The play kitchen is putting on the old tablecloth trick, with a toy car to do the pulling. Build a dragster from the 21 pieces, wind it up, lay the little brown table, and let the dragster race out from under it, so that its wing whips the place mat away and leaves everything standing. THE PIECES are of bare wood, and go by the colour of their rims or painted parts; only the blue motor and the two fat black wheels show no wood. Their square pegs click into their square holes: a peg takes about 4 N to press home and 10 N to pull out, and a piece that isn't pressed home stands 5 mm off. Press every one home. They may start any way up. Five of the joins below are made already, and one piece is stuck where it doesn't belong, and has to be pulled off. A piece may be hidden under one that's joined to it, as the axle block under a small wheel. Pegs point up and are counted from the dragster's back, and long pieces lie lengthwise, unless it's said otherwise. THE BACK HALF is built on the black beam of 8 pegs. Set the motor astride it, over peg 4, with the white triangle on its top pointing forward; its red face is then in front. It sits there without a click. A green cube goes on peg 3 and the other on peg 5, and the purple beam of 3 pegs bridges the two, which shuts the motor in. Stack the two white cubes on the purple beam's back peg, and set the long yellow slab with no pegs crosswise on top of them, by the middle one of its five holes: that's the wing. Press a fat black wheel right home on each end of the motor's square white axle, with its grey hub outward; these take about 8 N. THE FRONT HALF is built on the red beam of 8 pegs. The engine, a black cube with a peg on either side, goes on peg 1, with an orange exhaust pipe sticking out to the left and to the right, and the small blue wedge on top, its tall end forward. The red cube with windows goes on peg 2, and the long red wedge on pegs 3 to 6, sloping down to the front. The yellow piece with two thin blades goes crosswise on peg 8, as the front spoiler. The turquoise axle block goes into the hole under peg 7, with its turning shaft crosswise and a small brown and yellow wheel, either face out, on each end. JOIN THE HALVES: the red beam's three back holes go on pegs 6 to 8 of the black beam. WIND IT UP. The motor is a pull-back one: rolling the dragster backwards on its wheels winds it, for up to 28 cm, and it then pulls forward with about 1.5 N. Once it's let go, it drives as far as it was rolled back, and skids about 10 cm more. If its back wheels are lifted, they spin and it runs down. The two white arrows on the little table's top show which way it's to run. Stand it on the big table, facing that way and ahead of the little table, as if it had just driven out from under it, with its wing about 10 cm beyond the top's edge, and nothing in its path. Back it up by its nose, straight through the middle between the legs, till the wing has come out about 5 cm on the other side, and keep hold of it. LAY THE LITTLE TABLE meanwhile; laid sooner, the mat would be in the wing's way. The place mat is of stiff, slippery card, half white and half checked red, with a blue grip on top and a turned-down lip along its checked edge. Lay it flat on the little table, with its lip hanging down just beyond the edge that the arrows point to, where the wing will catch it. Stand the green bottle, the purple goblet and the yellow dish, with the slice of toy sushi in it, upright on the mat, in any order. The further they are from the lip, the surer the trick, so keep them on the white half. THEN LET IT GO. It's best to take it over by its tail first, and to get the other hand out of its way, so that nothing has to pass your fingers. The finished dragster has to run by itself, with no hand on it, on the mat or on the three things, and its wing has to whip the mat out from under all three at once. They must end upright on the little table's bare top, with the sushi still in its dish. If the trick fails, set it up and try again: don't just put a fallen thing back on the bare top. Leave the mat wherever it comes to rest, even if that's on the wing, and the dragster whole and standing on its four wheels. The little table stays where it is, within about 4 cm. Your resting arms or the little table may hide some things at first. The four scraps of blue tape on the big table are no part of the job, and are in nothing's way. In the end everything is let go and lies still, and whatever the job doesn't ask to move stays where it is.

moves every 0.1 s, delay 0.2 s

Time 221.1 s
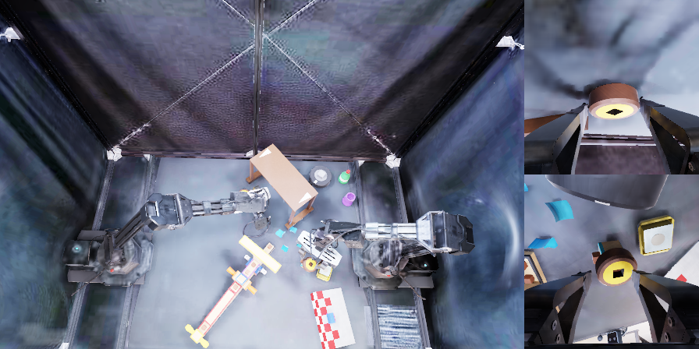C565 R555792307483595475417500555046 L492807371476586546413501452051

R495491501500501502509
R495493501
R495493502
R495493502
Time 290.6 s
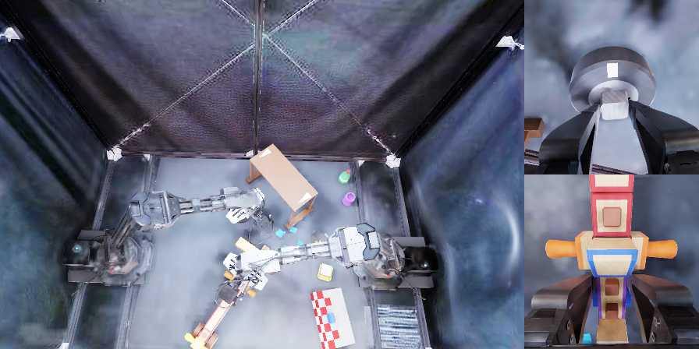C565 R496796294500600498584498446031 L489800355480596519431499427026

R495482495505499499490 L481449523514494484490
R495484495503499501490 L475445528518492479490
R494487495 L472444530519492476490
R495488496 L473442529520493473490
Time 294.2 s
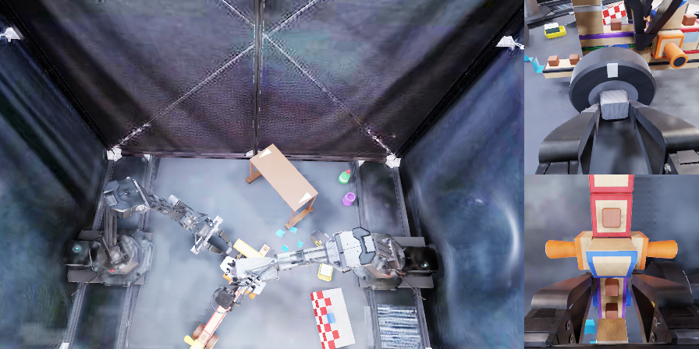C565 R495791292505600505584498446031 L480797314580527446444499417026

hold
L501503499
L503505498499501501490
L504504498
L503503498
L503501498
L502500499
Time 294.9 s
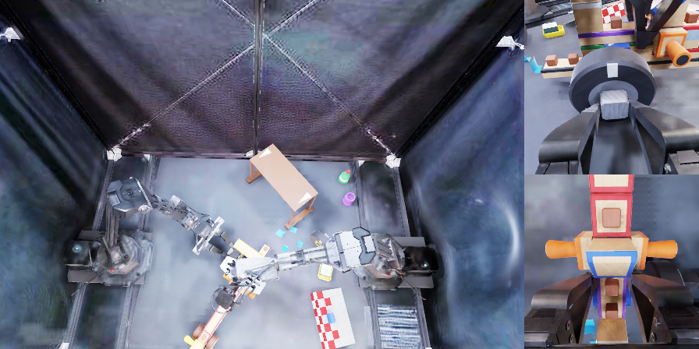C565 R495791292505600505584498446031 L481798313579527445443499418026

hold
hold
hold
hold
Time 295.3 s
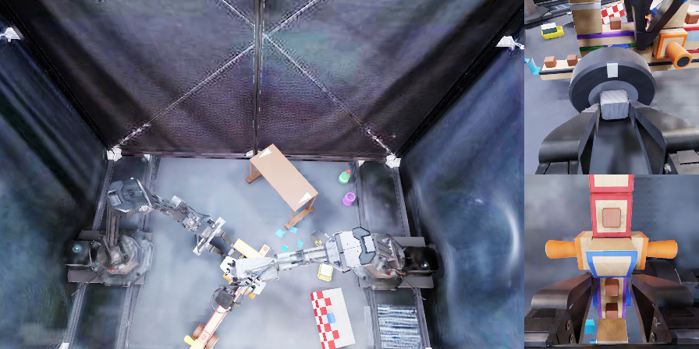C565 R495791292505600505584498446031 L482798313579527445443499418026

hold
L501501500
L501501499
L502500498
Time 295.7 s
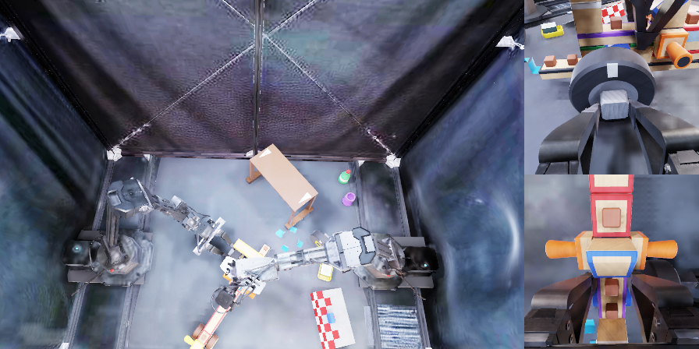C565 R495791292505600505584498446031 L482798313579527445443499418026

L502500498
L502500498
L502500499
L503500498
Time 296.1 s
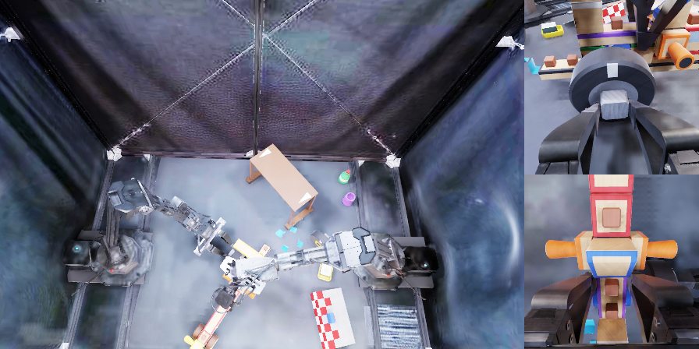C565 R495791292505600505584498446031 L483798312579527445443499418026

L503500498
L503500497
L503500497
L502500498
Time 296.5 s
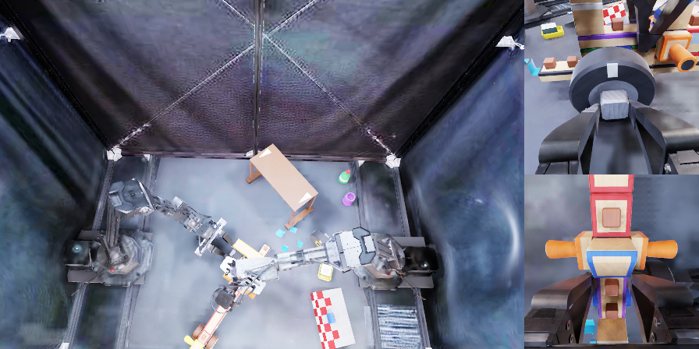C565 R495791292505600505584498446031 L484798312579527445443499418026

hold
hold
hold
hold
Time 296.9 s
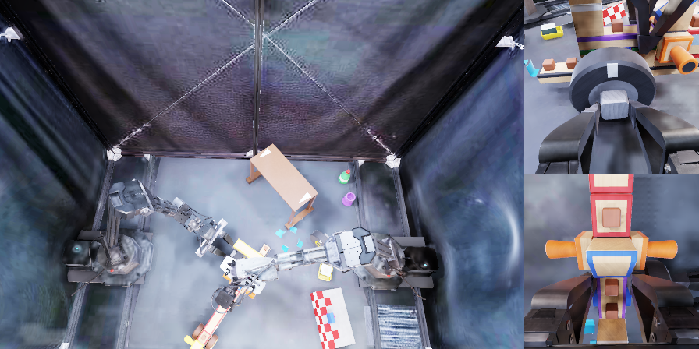C565 R495791292505600505584498446031 L484798311579527445443499418026

hold
L502501496499500499490
L505500493
L507499490
L506499489500502498490
L505499490
L505499489
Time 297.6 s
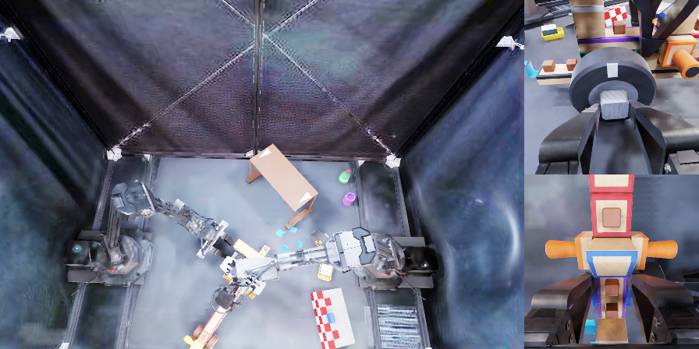C565 R495791292505600505584498446031 L486798310580526445444497417026

L504499487
L505499485500502498490
R499500504 L505499484500502497490
R498500506 L505499483500503497490
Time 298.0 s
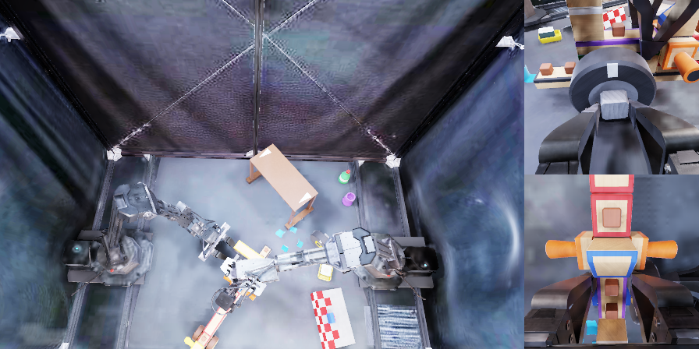C565 R496791291506600504584497446031 L487799308580525445444498417026

R497501509 L506499483499503497490
R496501512 L506498482500503497490
R496501515 L506497481500503497490
R495500517 L507497480500503497490
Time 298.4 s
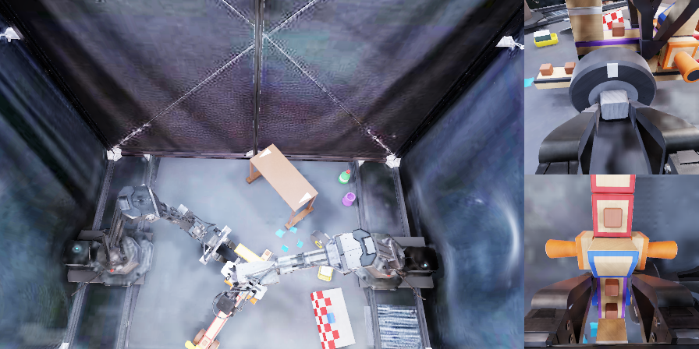C565 R497791288507600503585496447031 L488799305580523444443498418026

R494501518 L500500500500500500490
R494501520 L500500500
R493500520502501502490
R493501520
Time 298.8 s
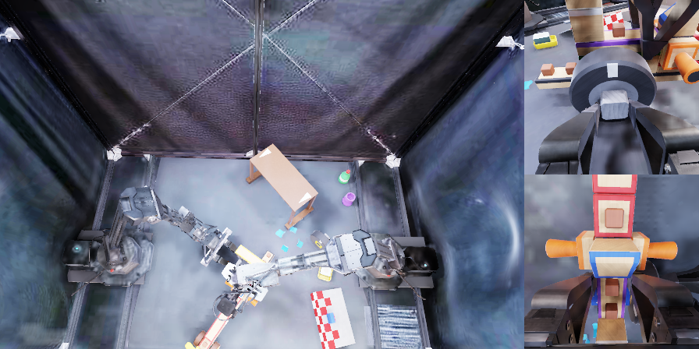C565 R497791287507600503585495447031 L489799304580522445444498417026

R493500520502501502490
R497500510501501501490 L500500499
R501500499500500500490 L499500500
hold
R501501501
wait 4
R501501501500500500514
R501501501500500500508
R502501501500500500505
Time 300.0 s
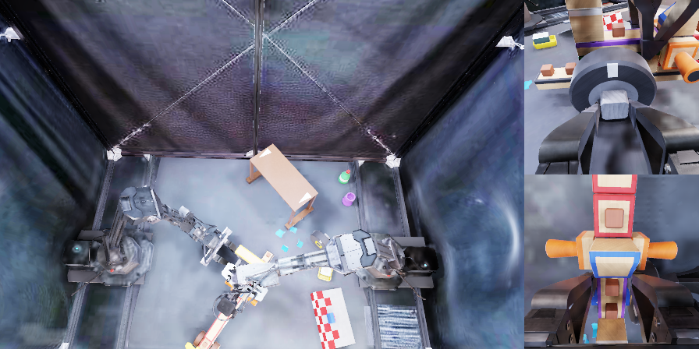C565 R497791287507600503585496447032 L489799304580522444443498418026

R503503500
R502503500
R502503500
R501500500
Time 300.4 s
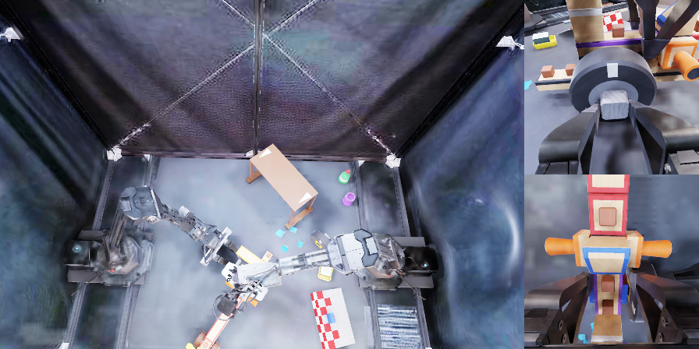C565 R497790287505600503585497447039 L489799304580523444443499418026

R501498500
R500487500
R499476498
R500461498499500500513
R501451498499500501513
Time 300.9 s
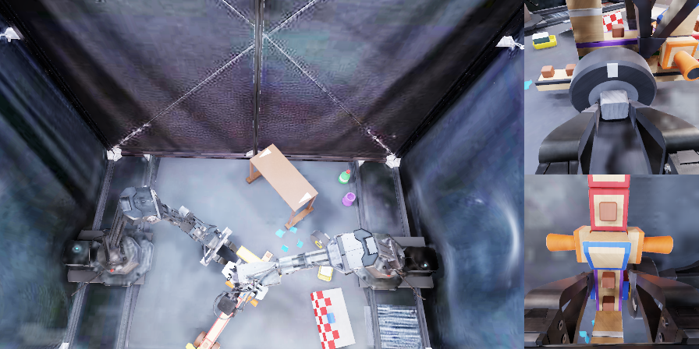C565 R498789288507600503585496447039 L489799304580523444443499418026

R508438500500500501508
R514430500
R520424503
R522424505499499500500
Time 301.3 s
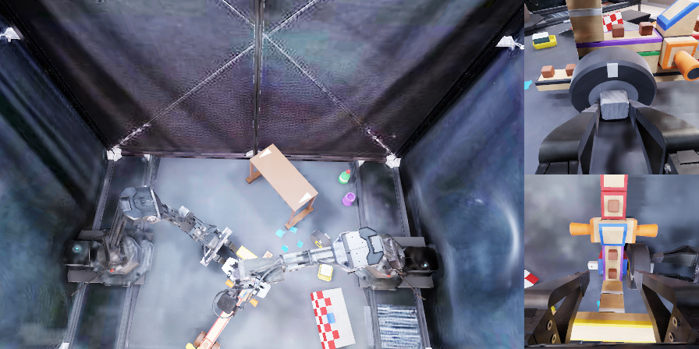C565 R500772288508600503585495447051 L489799304580523444443499418026

R527438520497498498500
R530453533495496495500
R535472549491495493500
R541484558488495492500
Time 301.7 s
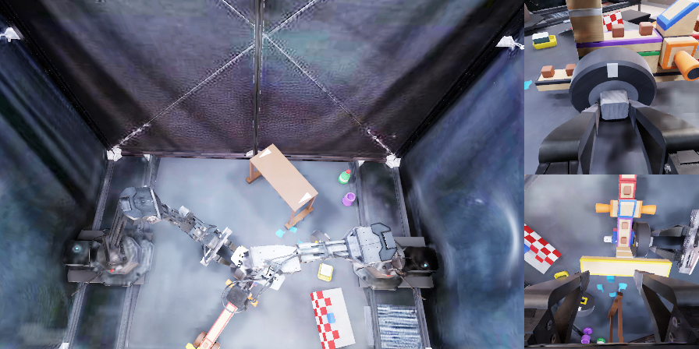C565 R510747294510599501586492449052 L489799304580523444443499418026

R549495559485495492500
R553501555483494493500
R558506546480494496500
R562510540477495498500
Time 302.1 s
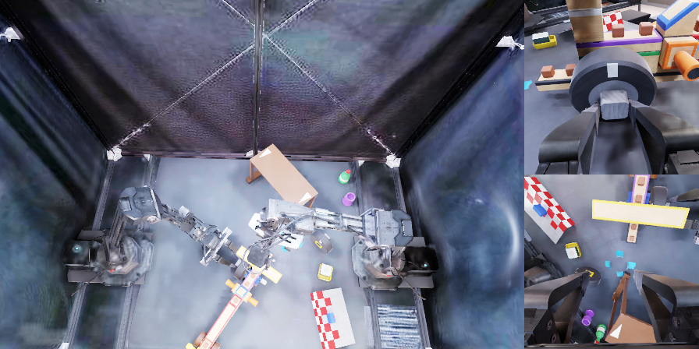C565 R525742316519597486588477458052 L489799304580523444443499418026

R563514531475497503500
R561519524475499507500
R556524515475501511500
R551528508476503514500
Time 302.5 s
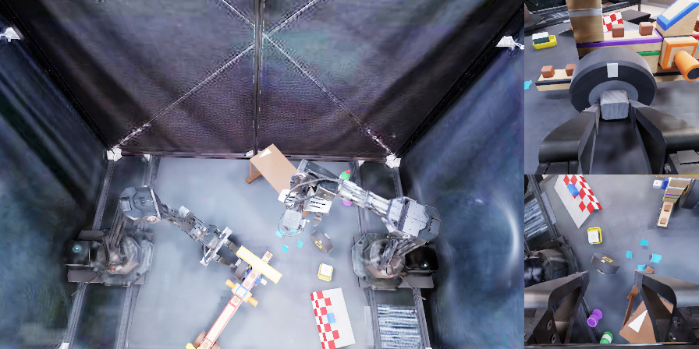C565 R545745330518592465590471469052 L489799304580523444443499418026

R543533502478507518500
R537537498479510520500
R529542497482515522500
R523546497484518522500
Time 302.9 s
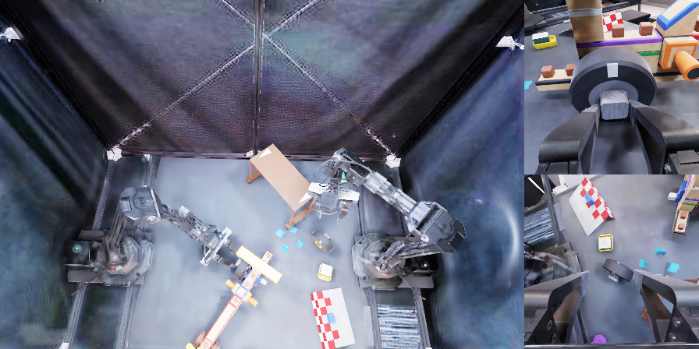C565 R564753334497581442594483472052 L489799304580523444443499418026

R516554499486523521500
R513561501487527520500
R509565504487529513500
R507567504486529507500
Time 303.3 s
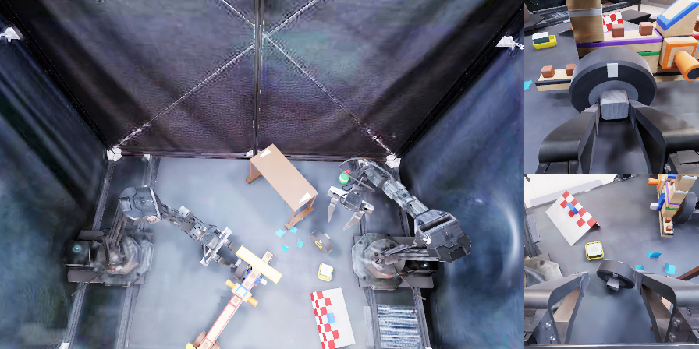C565 R574770335462567436588505453052 L489799304580523444443499418026

R502554500487521502500
R499540495489513500500
R497523493491506499500
R498512491493502500500
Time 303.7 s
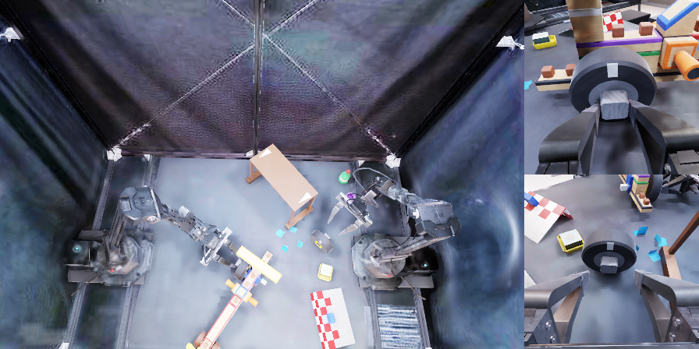C565 R578789338438557446569508428052 L489799304580523444443499418026

R498506492494501500500
R499504492494500500500
R499503492494500500500
R499503492494500500500
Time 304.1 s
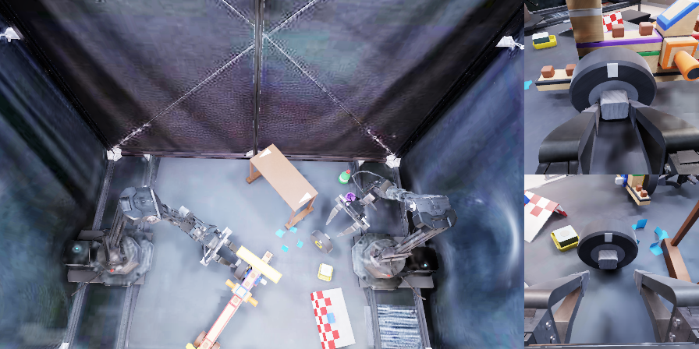C565 R577793338436556447567507426052 L489799304580523444443499418026

R499503493494499500500
R499502494496499500500
R499501496
R499500497
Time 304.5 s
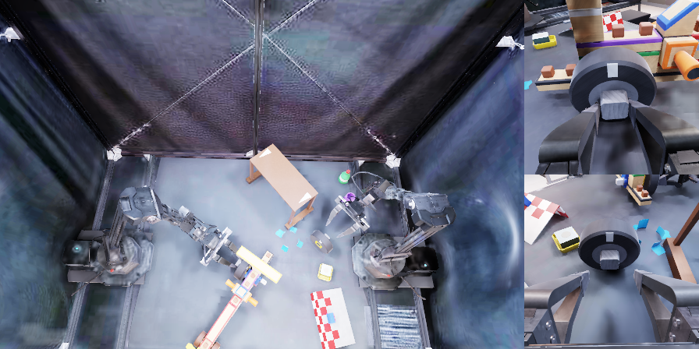C565 R577794337436554446567504426052 L489799304580523444443499418026

R499500498
hold
hold
hold
